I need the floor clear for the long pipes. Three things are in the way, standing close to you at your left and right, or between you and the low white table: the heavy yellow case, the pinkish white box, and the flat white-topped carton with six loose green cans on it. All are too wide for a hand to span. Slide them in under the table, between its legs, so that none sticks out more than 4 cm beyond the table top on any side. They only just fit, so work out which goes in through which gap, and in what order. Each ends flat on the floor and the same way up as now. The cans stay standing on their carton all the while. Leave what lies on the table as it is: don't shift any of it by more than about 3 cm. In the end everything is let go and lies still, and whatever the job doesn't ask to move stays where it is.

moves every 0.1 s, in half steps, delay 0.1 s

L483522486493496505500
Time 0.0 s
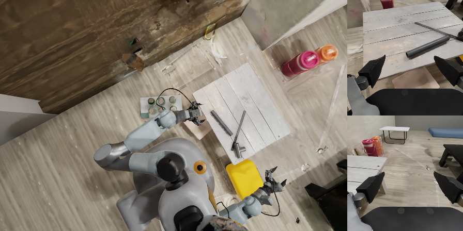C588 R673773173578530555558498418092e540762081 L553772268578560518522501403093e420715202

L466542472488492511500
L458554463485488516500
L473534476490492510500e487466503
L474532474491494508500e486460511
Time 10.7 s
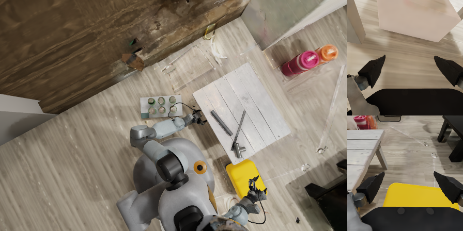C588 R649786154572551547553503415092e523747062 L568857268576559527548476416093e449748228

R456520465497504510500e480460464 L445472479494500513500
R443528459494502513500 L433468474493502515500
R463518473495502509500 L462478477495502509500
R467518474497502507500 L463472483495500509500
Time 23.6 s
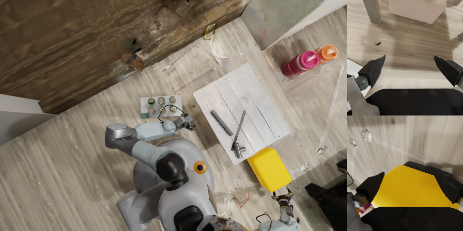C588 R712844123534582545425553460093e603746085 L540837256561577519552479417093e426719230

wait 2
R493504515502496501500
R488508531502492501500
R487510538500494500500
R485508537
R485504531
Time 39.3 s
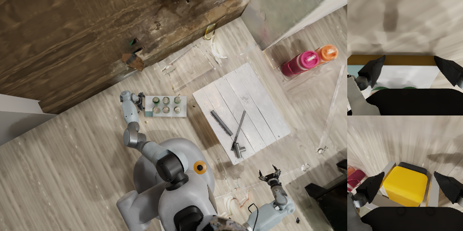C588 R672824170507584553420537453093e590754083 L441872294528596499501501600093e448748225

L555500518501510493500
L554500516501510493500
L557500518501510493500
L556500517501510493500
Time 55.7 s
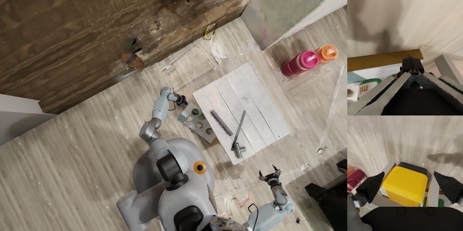C588 R672824170507584553420537453093e590754083 L533869291558580483554478581000e468758230

L549498478503506493500e495496503
L544498477502506494500
L540498479501506493500
L543498478502506491500
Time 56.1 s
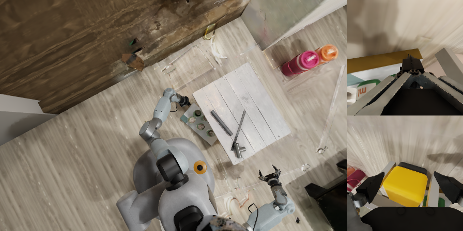C588 R672824170507584553420537453093e590754083 L540868289560578484556473578000e467758231

L549498475502506491500
L547498474503508493500e499498504
L550498473503508493500e498496509
L543498473502508494500
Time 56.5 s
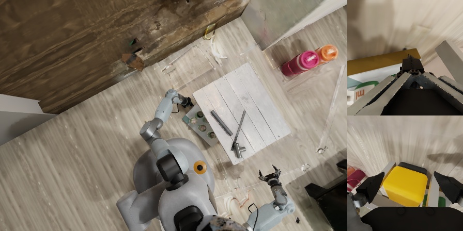C588 R672824170507584553420537453093e590754083 L546868287563576484557469576000e468758231

L540498476502506494500
L544498474501506493500
L548498472502508491500
L548498472502508491500e502498510
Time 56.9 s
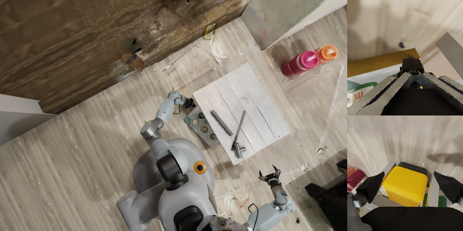C588 R672824170507584553420537453093e590754083 L551868286564575485559465573000e468758232

L543498473501506493500e498494512
L518498487500506497500
L501496498
L493494505
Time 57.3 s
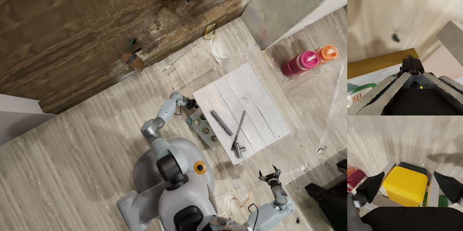C588 R672824170507584553420537453093e590754083 L556868284566574484560462571000e468757234

L490496510
L487498513e491488518
L490498512e491488518
L487502510
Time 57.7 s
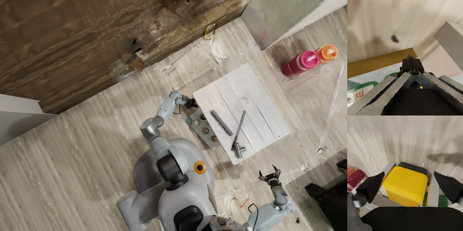C588 R672824170507584553420537453093e590754083 L555867285566573483560462570000e468756236

L487502507
L488500511
L492500509
L496500505
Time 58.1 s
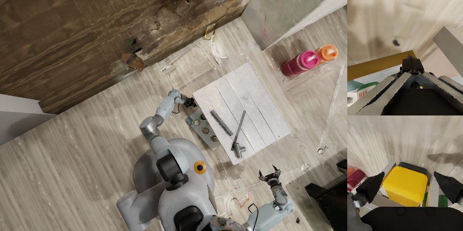C588 R672824170507584553420537453093e590754083 L552867286566573482560462570000e467755237

L502498504
L502498504
L502498504
L502498504
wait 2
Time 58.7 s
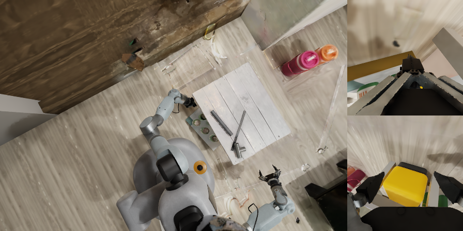C588 R672824170507584553420537453093e590754083 L552867287566573483560462570000e466755237

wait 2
L477496481504502495500
L453492462509506492500
L436496449511508493500
L446494446508508493500
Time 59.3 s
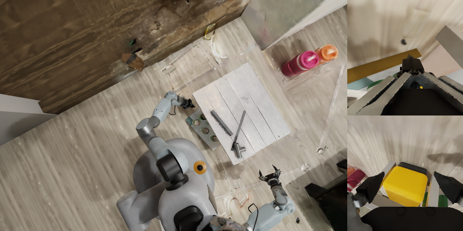C588 R672824170507584553420537453093e590754083 L547866283569571485560457568000e460752235

L448494443506510492500e437446518
L449498439505510494500e445450517
L443502436505508497500e453458504
L448500437507508495500
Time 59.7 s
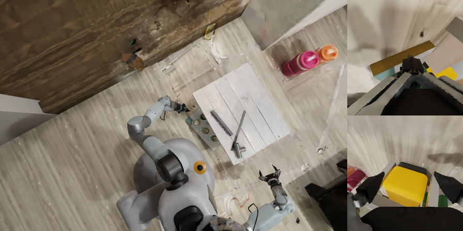C588 R672824170507584553420537453093e590754083 L536864274572568486560450562000e448742238

L445500440507508495500
L451498440505506494500
L453498434505508494500e472470500
L459498433506508492500e477470507
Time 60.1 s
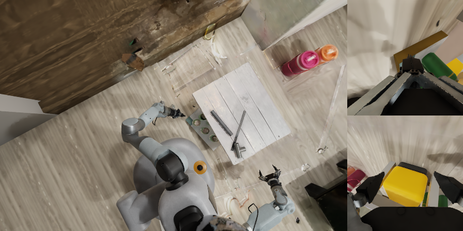C588 R672824170507584553420537453093e590754083 L526864263574566486560444557000e441737236

L487502430508508493500
L515506424508508493500
L535500428505508491500
L540502437505506491500e507508501
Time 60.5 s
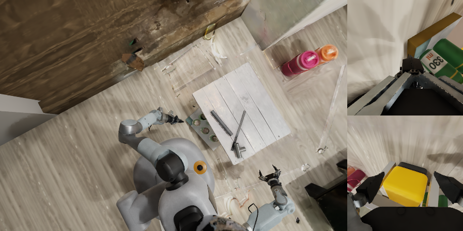C588 R672824170507584553420537453093e590754083 L525865251576563486560438550000e438735235

L546504442506506492500e511510506
L549502442505508494500
L534498461504504495500
L528498469502502494500
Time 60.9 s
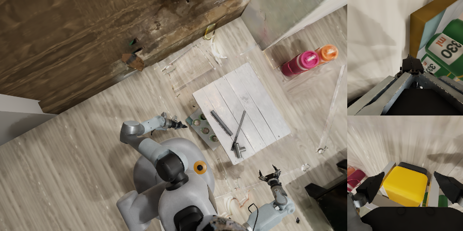C588 R672824170507584553420537453093e590754083 L533866241578561486560433545000e440737234

L525500472504504495500e511508506
L527502470e511506509
L522500476503502497500
L519498479
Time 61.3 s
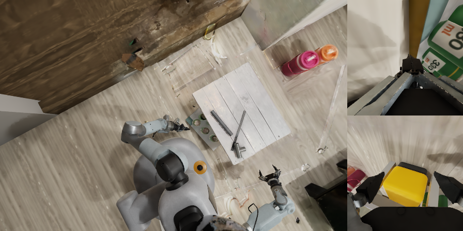C588 R672824170507584553420537453093e590754083 L538866236579559486559431542000e441739234

L514500480500502497500
L513500484
L511500486501502498500e507502511
L508500483e507500511
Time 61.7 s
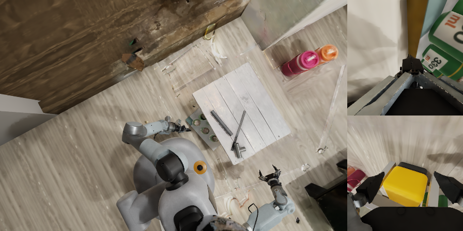C588 R672824170507584553420537453093e590754083 L540866234580558486558430541000e442740233

L510498485501502498500
L512498489
L508498491
L503498493
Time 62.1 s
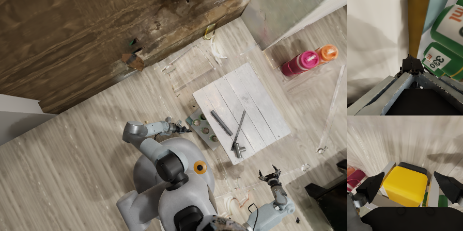C588 R672824170507584553420537453093e590754083 L541866232580558486558429540000e443740234

L502498494
L502498494
L502498494
L502498494
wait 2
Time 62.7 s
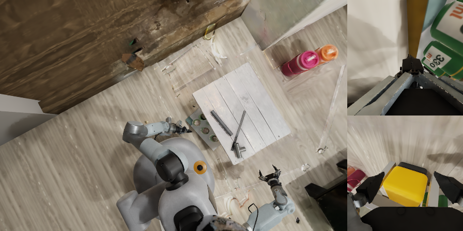C588 R672824170507584553420537453093e590754083 L542866232580558486558429540000e443740234

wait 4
L504516514
L507534529
L514528537
L515514533
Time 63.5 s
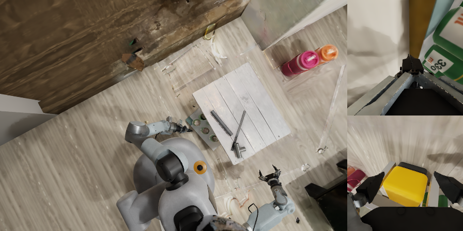C588 R672824170507584553420537453093e590754083 L543869234581557485558429540000e446743234

L516502521
L516496518
L516492521e511496524
L524488527e513496528
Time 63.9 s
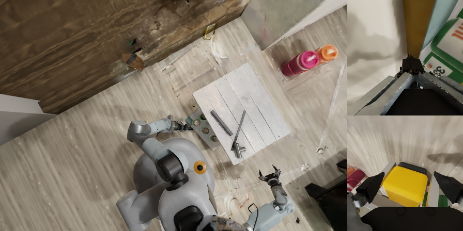C588 R672824170507584553420537453093e590754083 L545870236580558485559430541000e448744235

L529488534
L537486540
L544484548504496495500
L545484549504496495500
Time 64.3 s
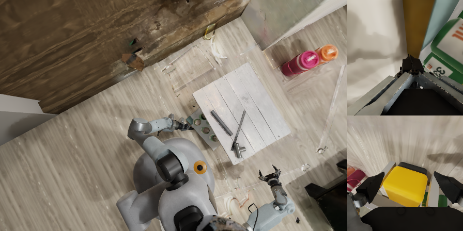C588 R672824170507584553420537453093e590754083 L547870238579559483560431540000e449743239

L542484550504496495500
L541484548502496494500
L539484547504496495500e520500526
L541484548504496495500e519498528
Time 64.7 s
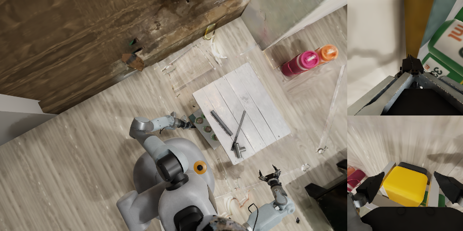C588 R672824170507584553420537453093e590754083 L551870241579559483560431540000e451744240

L540484545504496495500
L540484545
L536486542
L536484542
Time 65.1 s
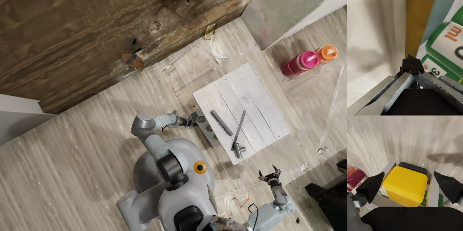C588 R672824170507584553420537453093e590754083 L555869245579559483560431540000e454744243

L534484540
L530484537503496497500e515498520
L530484537504496495500e515496523
L530486537504496495500
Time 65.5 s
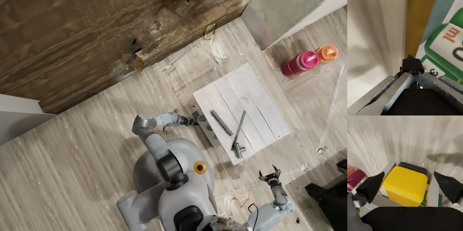C588 R672824170507584553420537453093e590754083 L556869247579559483560431540000e455744245

L532486536504496495500
L534484538504496495500
L528486533503496497500
L523486529
